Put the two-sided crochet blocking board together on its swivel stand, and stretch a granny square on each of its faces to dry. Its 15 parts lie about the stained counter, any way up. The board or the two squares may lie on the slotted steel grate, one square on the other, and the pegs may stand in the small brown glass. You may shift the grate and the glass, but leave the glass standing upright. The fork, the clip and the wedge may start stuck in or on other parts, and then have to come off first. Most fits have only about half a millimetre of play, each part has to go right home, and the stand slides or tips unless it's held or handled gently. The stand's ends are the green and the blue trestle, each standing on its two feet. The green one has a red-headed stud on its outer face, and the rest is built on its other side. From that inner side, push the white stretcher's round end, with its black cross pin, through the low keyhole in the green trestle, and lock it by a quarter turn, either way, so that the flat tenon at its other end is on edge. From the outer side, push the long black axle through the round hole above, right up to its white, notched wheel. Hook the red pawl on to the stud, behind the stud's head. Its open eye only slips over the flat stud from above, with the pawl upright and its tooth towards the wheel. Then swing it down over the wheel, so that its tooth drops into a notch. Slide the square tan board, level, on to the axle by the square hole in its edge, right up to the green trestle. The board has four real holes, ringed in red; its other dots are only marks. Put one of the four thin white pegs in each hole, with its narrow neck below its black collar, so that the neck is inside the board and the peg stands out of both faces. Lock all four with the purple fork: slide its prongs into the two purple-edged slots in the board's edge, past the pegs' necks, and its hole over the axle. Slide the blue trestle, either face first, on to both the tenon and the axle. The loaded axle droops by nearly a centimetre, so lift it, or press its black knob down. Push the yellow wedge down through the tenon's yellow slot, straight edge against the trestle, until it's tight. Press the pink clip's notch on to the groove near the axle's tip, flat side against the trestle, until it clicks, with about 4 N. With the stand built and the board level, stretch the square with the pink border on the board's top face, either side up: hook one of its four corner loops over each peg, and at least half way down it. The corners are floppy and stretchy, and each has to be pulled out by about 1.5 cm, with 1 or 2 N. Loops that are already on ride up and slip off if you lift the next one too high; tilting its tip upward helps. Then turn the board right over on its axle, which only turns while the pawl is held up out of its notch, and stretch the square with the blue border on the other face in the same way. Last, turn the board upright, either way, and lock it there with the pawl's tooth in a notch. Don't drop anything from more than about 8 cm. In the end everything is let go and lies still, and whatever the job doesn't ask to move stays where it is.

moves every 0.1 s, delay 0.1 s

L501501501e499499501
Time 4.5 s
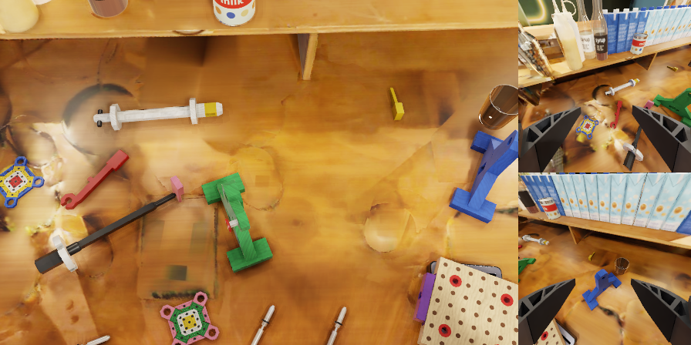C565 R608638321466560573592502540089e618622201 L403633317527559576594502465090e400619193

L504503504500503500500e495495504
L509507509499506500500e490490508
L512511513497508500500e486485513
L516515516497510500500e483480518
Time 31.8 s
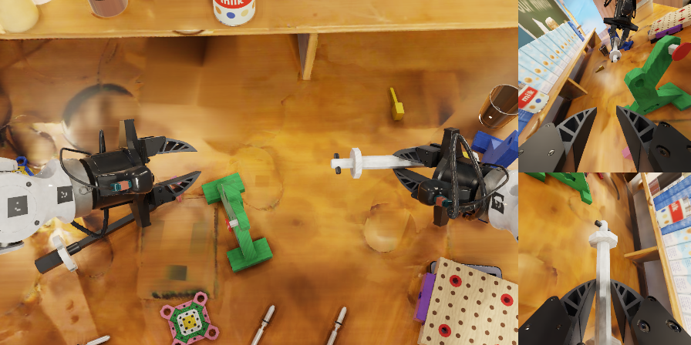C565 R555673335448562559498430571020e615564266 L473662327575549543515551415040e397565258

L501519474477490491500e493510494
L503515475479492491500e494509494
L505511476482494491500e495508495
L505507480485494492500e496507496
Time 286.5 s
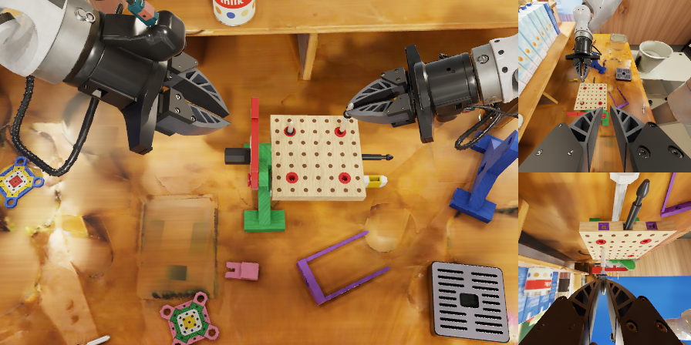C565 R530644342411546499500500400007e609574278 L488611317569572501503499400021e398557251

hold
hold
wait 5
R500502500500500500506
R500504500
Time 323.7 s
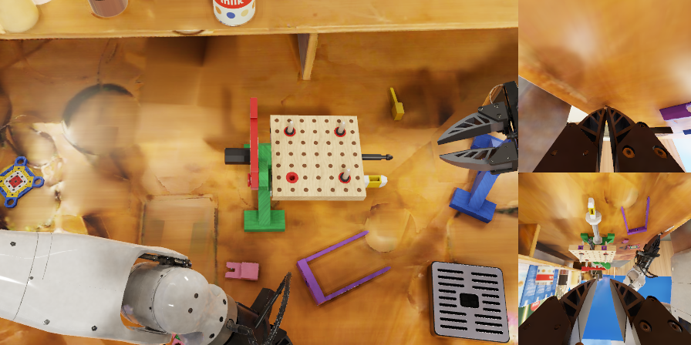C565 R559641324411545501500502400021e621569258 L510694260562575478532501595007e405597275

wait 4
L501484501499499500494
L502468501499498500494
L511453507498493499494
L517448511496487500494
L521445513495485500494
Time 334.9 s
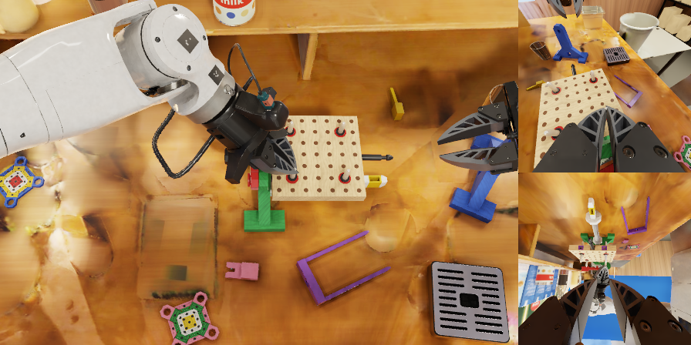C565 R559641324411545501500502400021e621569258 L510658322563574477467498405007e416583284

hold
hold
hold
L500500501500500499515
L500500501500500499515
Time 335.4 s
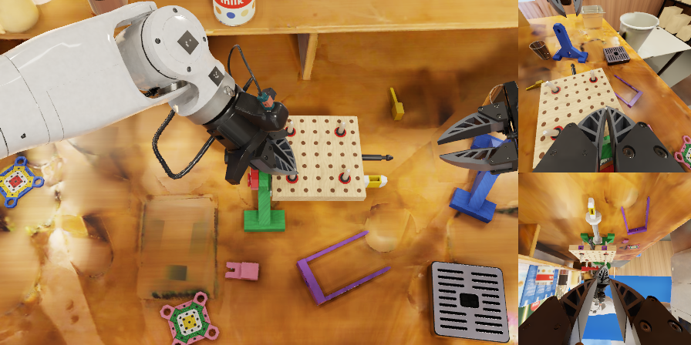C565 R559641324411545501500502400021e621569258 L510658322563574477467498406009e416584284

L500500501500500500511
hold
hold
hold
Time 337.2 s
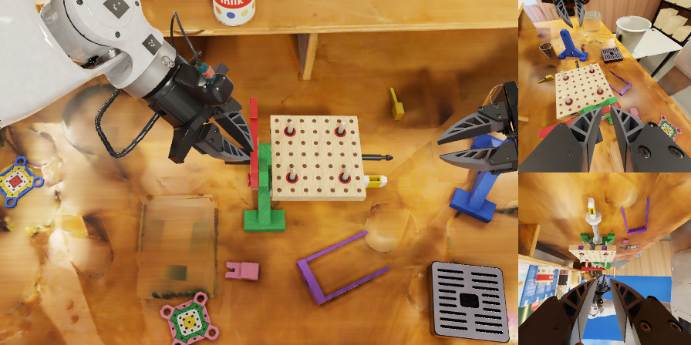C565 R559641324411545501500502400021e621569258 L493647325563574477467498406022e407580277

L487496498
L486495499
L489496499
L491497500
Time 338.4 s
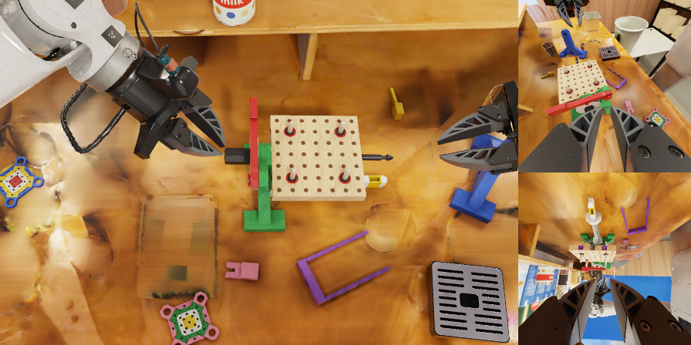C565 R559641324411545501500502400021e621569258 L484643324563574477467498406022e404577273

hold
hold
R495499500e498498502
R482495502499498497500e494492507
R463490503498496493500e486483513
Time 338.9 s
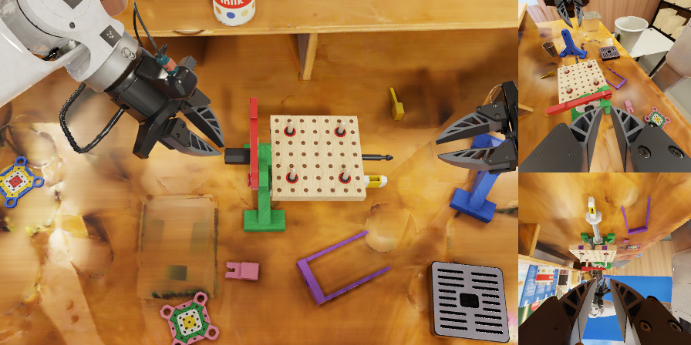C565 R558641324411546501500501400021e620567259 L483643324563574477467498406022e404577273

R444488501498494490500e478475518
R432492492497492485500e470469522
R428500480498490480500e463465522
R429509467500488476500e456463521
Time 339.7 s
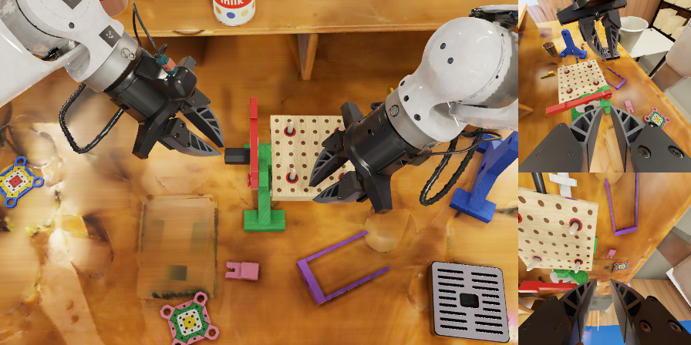C565 R514648307453587486521495402021e591544273 L483643324563574477467498406022e404577273

R500530454511484474500e452480503
R508524464511485478500e459486501
R510517474509488483500e468491500
R507509485505492490500e480495499
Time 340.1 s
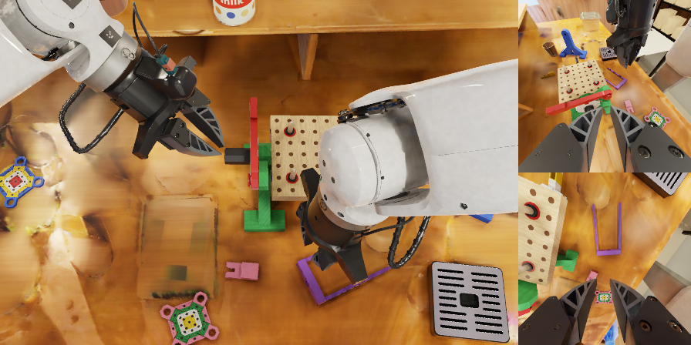C565 R515659291489599494538499408021e574537274 L483643324563574477467498406022e404577273

R503503493502496496500e492498499
hold
hold
hold
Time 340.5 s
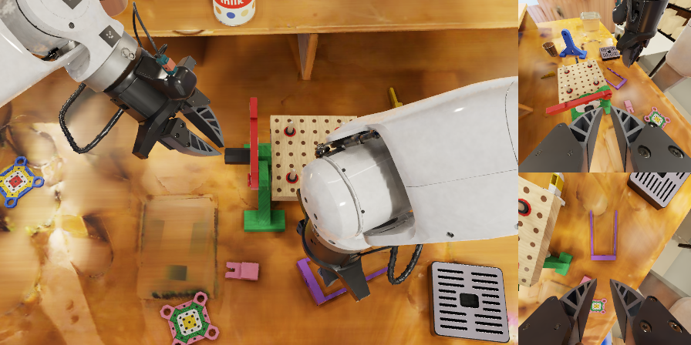C565 R516660289495600497543499410021e570536274 L483643324563574477467498406022e404577273

hold
R500506501500500500540
R500512500500500500540
R501516499499501500540
R501516500499501500535
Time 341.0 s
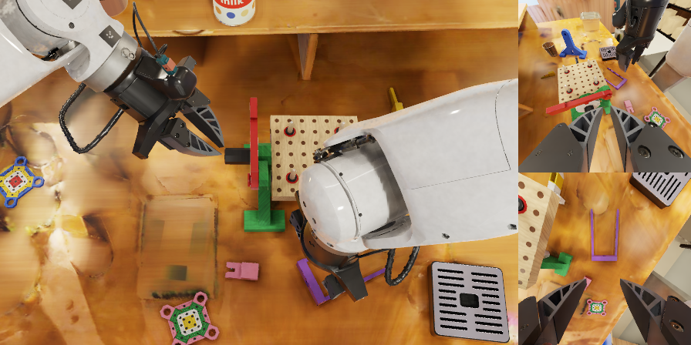C565 R516663289495600497543500410060e569537276 L483643324563574477467498406022e404577273

R501515500499500500523
R501514500500500500510
R501513500
R501509499
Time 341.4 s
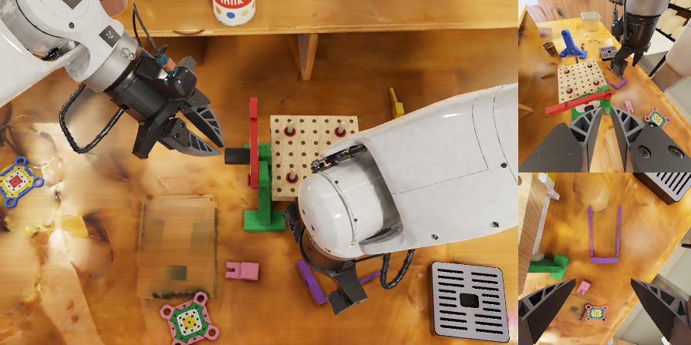C565 R516669289494600497543500410088e567541280 L483643324563574477467498406022e404577273

R501508500
R501509501
R501510500
R501509500
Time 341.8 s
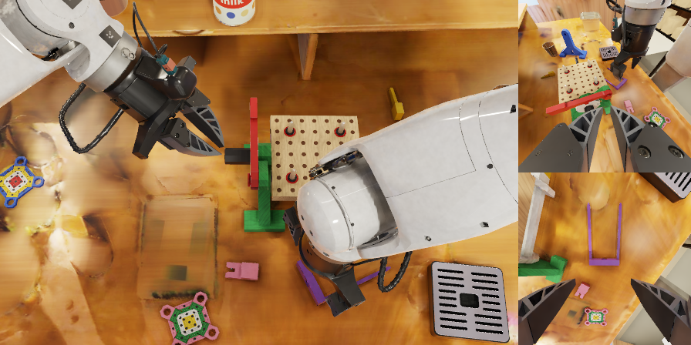C565 R516672289494600497543500410088e566543282 L483643324563574477467498406022e404577273

R501508500
R500508500
R500507500
R501506500
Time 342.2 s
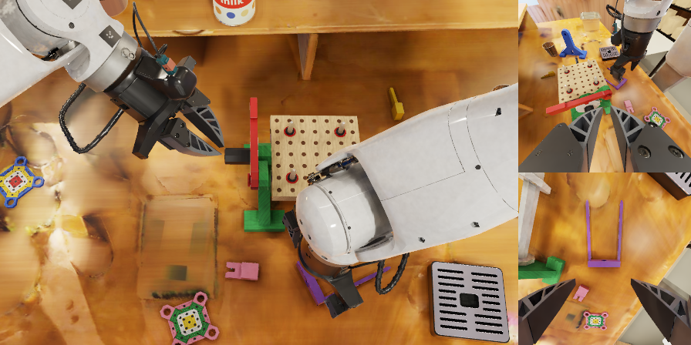C565 R516675289495600497543500410088e565545284 L483643324563574477467498406022e404577273

R501506500
R501506500
R501506500
R500506501
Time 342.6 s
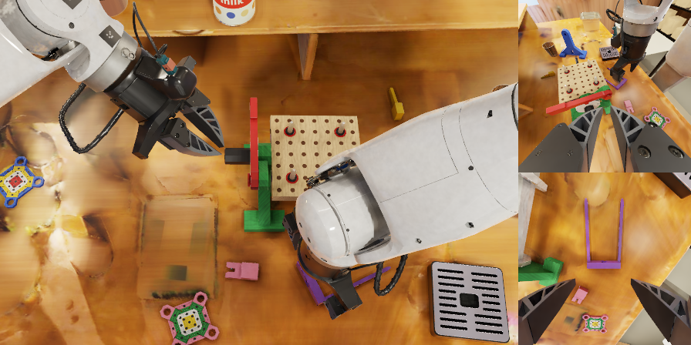C565 R516677289495600497543500410088e564546285 L483643324563574477467498406022e404577273

R500506500
R501505500
R501505500
R501506501
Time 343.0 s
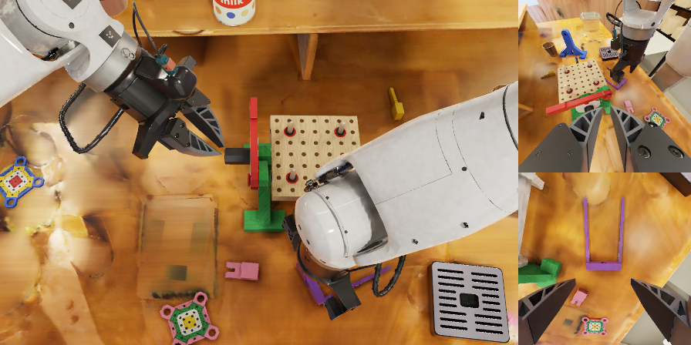C565 R516679289495600497543500410088e564547286 L483643324563574477467498406022e404577273

R500506500
R501504500
hold
hold
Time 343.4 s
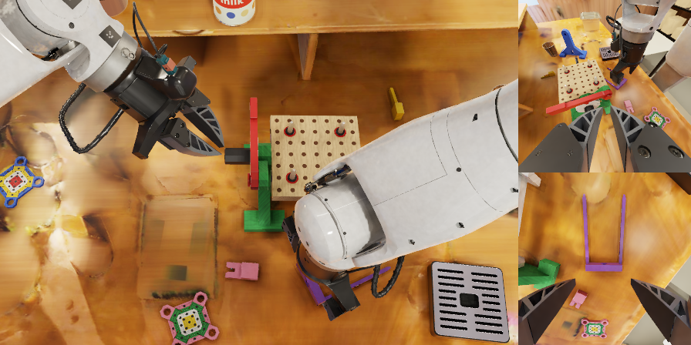C565 R516680289495600497543500410088e563548287 L483643324563574477467498406022e404577273

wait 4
R501506501
R502510501
R502512500
R502511500
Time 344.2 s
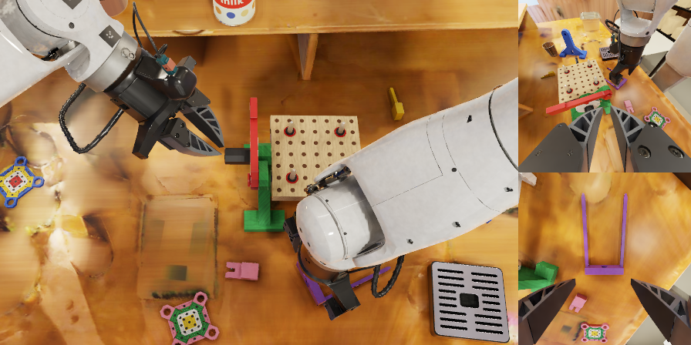C565 R517683289495600497543500410088e563550288 L483643324563574477467498406022e404577273

R502510500
R502509500
R502508500
R502507500
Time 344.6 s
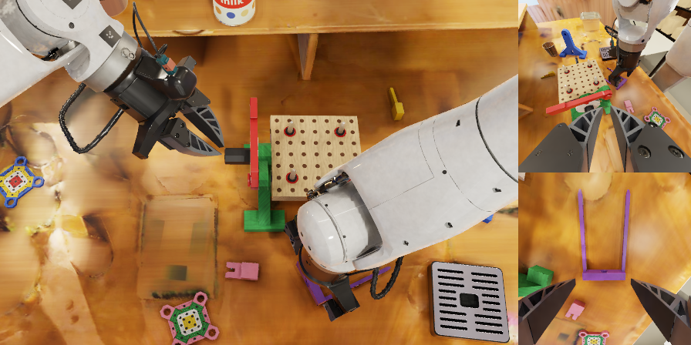C565 R517687289495600497543500410088e562553290 L483643324563574477467498406022e404577273

R501507500
R501504500
R500504500
R500504500
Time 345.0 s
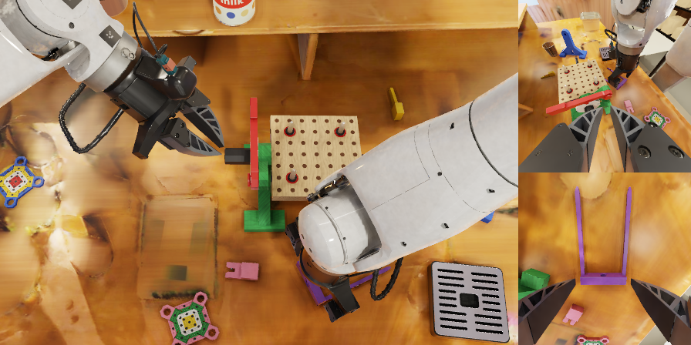C565 R518689289495600497543500410088e561555291 L483643324563574477467498406022e404577273

R500505500
R500505500
R500505500
R500505499
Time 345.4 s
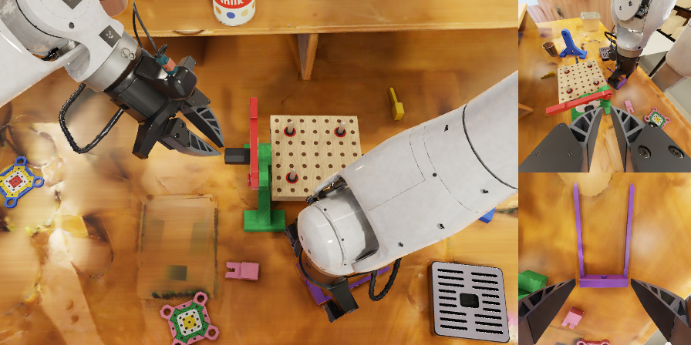C565 R518691289495600497543500410088e561557292 L483643324563574477467498406022e404577273

R500505500
R500505500
R500505500
R500505499
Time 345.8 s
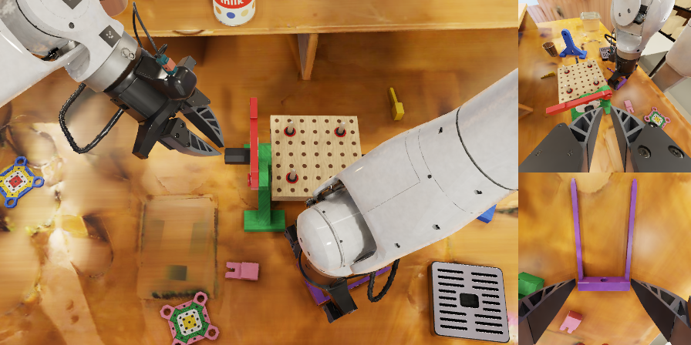C565 R518693289495600497543500410088e560558293 L483643324563574477467498406022e404577273

R500505499
R500503500
hold
hold
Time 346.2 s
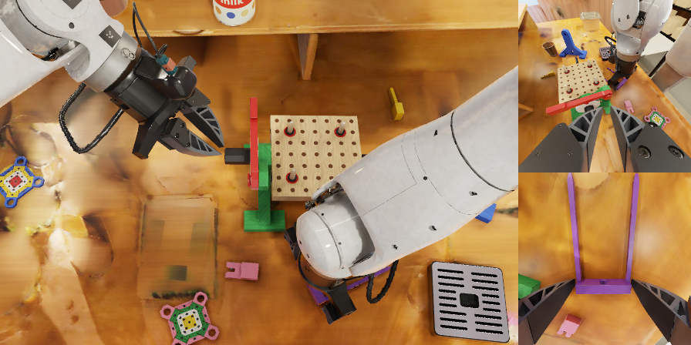C565 R518694289495600497543500410088e560560294 L483643324563574477467498406022e404577273

hold
hold
R500500499500500500460
R500500500500500500460
R500500500500500500460
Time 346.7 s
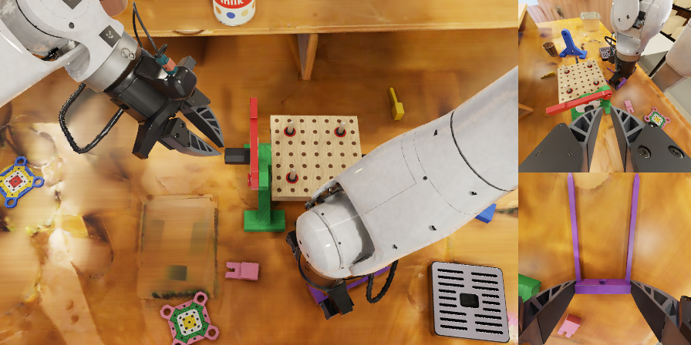C565 R517694289495600497543500410075e560560294 L483643324563574477467498406022e404577273

R500500500500500500460
R500500500500500500460
hold
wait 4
R500494500 L500503502500497500521
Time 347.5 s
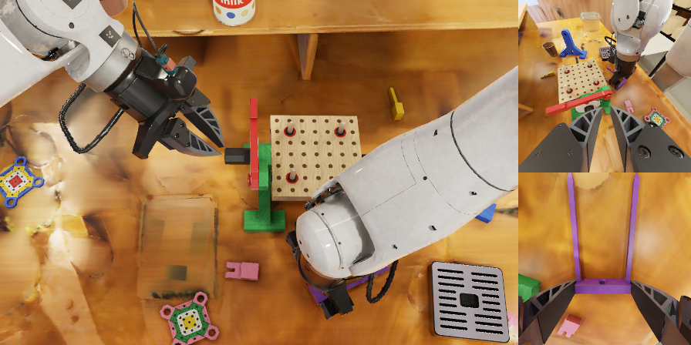C565 R517694289495600497543500410075e560559293 L483643324563574477467498406022e404577273

R501488500500501500490 L500507504500495500521
R500484500 L499509503500494500512
R499484500 L499510502500494500500
R499484500500501500490 L499509503500494500500
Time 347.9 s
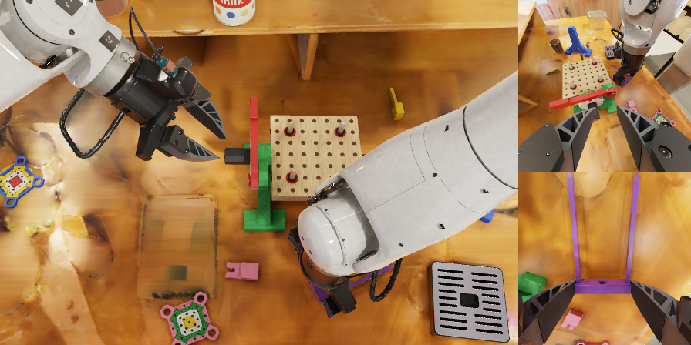C565 R518690289495600497542500409075e561556292 L483646326564574482474499403042e403578272

R499489500 L500506501500496500500
R500490501500503500490 L500505501500496500500
R502487501500506500490 L499505503500495500500
R502484502500507500490 L499506504499495500500
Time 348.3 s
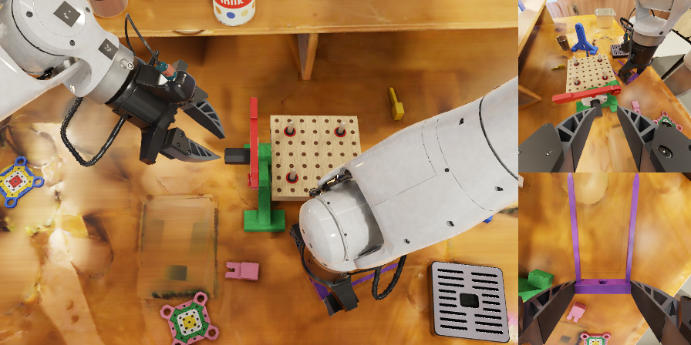C565 R518686290495600497539499408075e563553290 L483648328566574487481500402042e401578270

R501484502500506500490 L499506504499495500500
R501484502500506500490 L499506505500494500500
R501487502500505500490 L499505503500495500500
R501487502500505500490 L500508502500496500500
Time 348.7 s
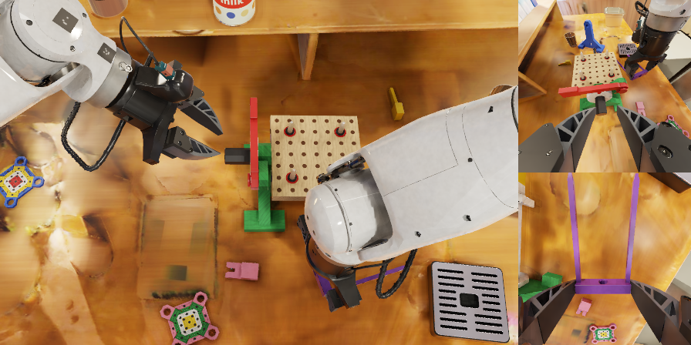C565 R519680291495600498530499405075e567549287 L482650330566574492489500401042e400579269

R502485502500506500490 L500512503500495500500
R502484502501507500490 L500514502499495500500
R502485502500507500490 L499514501499495500500
R502485502500506500490 L499514502500495501500
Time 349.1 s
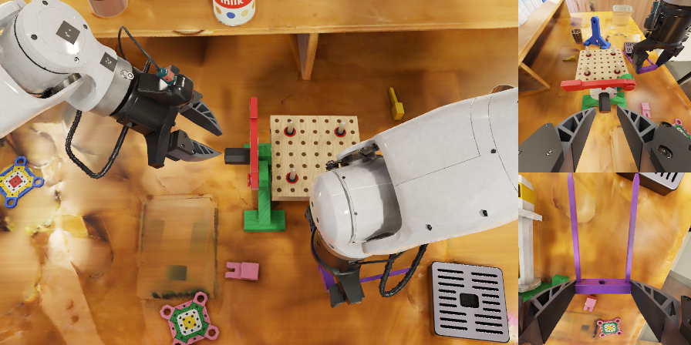C565 R521675291496600498522499402075e570545283 L482654332567574497496500400042e400581269

R502486502500506500490 L500513501500495501500
R501485502500506500490 L501507499
R501485502500507500490 L500503498
R501484502501507500490
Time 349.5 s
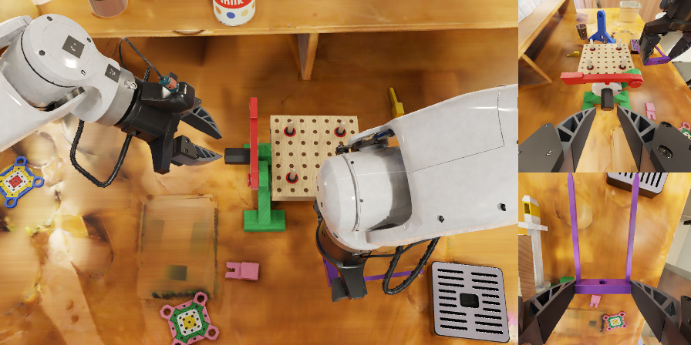C565 R522669292496600498513499401075e573542280 L482657333566575501501500400042e399582268

R502485502501506500490
R502485503500506500490
R502486502500506500490
R501485503501506500490
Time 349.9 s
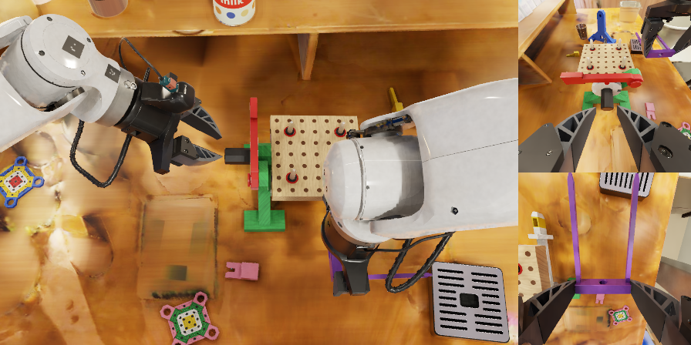C565 R523664293497600499504499400075e575539277 L482657333566575501501500400042e399582268

R502485502501507500490
R502485502500507500490
R502485502500506500490
R501484503500507500490
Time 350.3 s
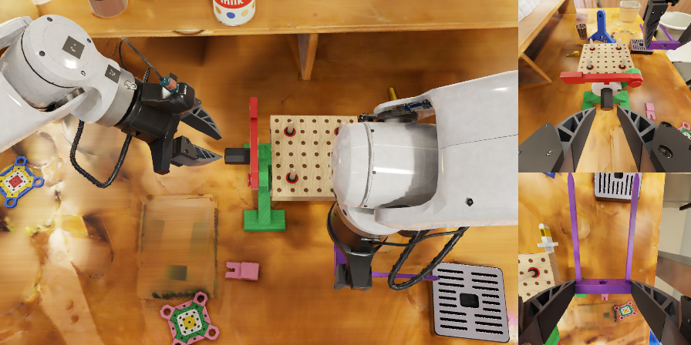C565 R524658294497600499494499400075e578536272 L482657332566575501501500400042e399582268

R501485503501506501490
R501486504501506501490
R503486502500507500490e494487484
R503485503500507499490e491485482
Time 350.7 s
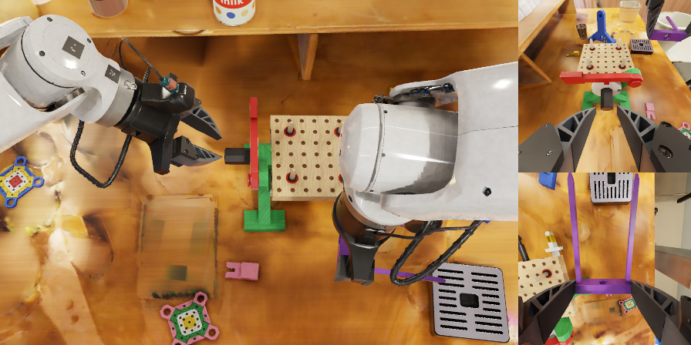C565 R525653295497600499484499401075e580534268 L482658332566575501501500400042e399582268

R504485505501507499490
R503485504501507500490
R503486503500506500490
R503486503500507500490e490489483
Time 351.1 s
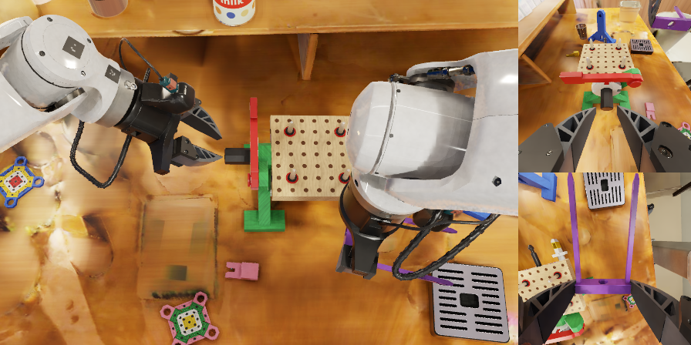C565 R526647296498600500475499403075e578529262 L482658332566575501501500400042e399582268

R504486504500508500490e487487481
R506486506501508498490
R505486505501509499490
R503488503501507500490
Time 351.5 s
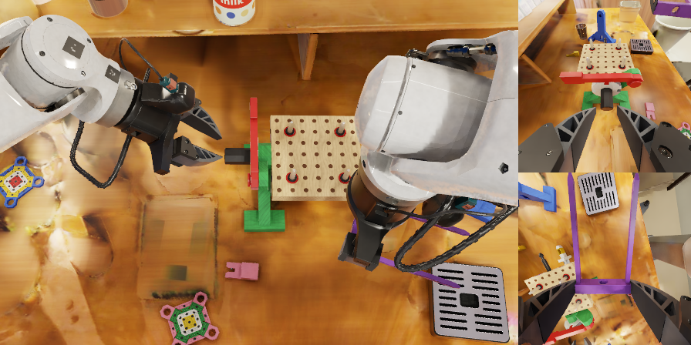C565 R528642297498600500464499407075e575526256 L482658332566575501501500400042e399582268

R505489505500509500490e486491484
R507489506500512500490e481490482
R509488509501513498490
R506492505501508499490
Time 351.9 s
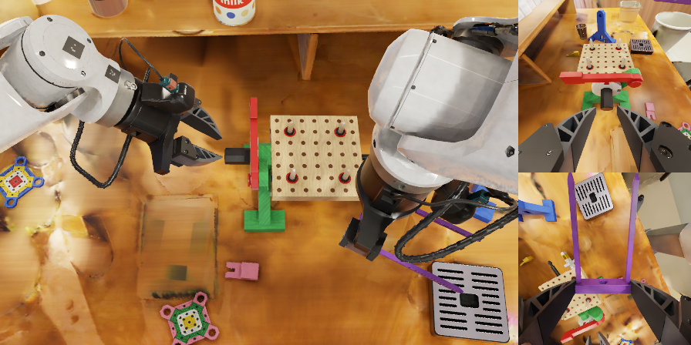C565 R530637299499600500451499413075e570523250 L482658332566575501501500400042e399582268

R506495506501510500490
R509496507500515500490e480495489
R509497507500512499490e477495490
R511498508501512499490
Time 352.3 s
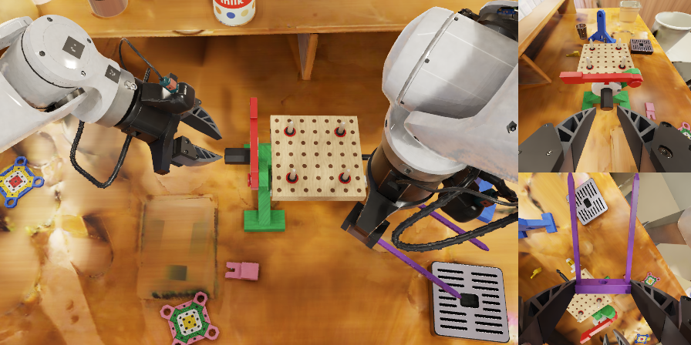C565 R533635301499600500438499422075e566521247 L482658332566575501501500400042e399582268

R511499508500515500490
R509499507500512500490
R509499508500512499490e479499496
R511500508500515499490e474499496
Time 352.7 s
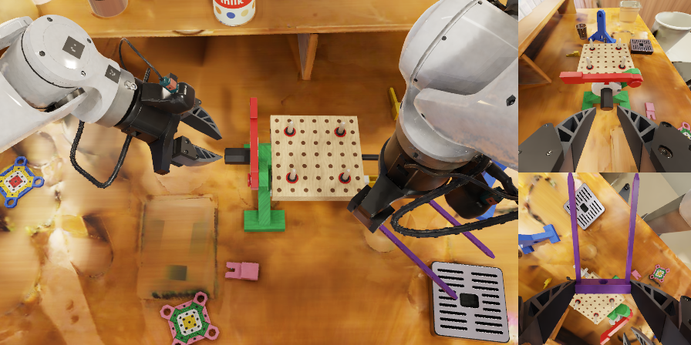C565 R536635304499600500424499434075e561521245 L482658332566575501501500400042e399582268

R510499508501512499490
R510499508501512500490
R510499509500515500490
R509500507500512499490e481502500
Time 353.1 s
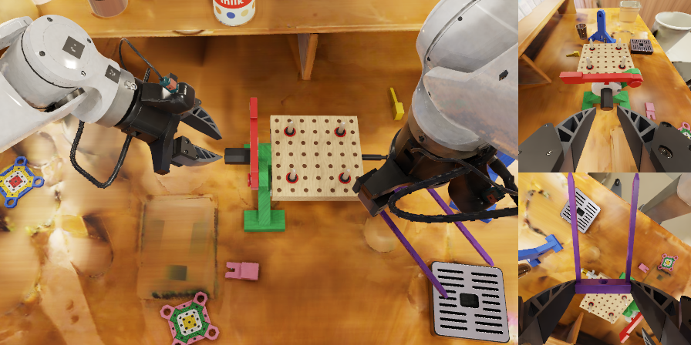C565 R540635307499600501413499450075e553521245 L482658332566575501501500400042e399582268

R510500507500512499490e480503500
R511500508500516500490
R510500506500513500490
R510500506500512499490
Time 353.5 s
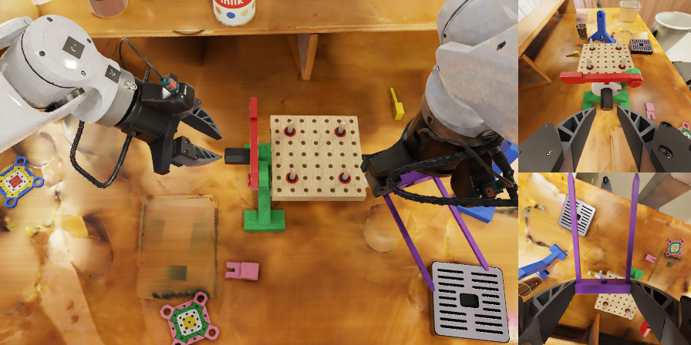C565 R544635310499600501405499468075e547522246 L482658332566575501501500400042e399582268

R511500508500515499490
R509500507500512499490
R509500507500512500490e500502506
R511500508500515500490e502502507
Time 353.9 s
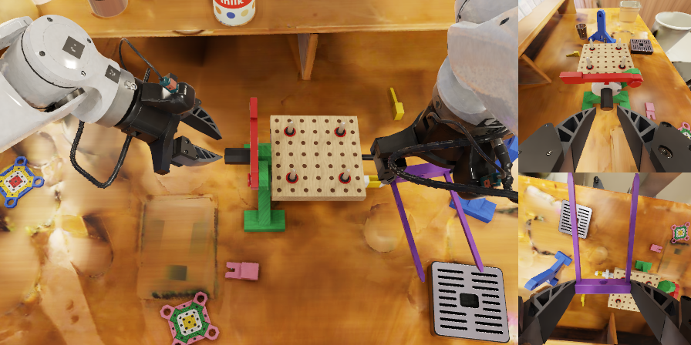C565 R547635313500600501401500486075e542523247 L482658332566575501501500400042e399582268

R508500506500512500490
R508500506500512500490
R510500507500515500490e499503508
R510500506500512499490e507500507
